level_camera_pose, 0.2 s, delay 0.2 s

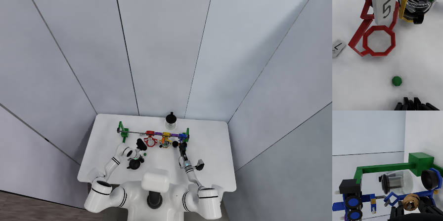R 145 1312 519, -26 17 95, 0 98 -18, 33. L -149 1369 439, 21 96 16, 61 0 -79, 8. Camera 1409, 2 84 54, 100 -3 0
R536828380474517595500598482033 L463842360521596516561500421008

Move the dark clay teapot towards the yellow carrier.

R536828379474517595500598482048 L463836359519597514550503414000
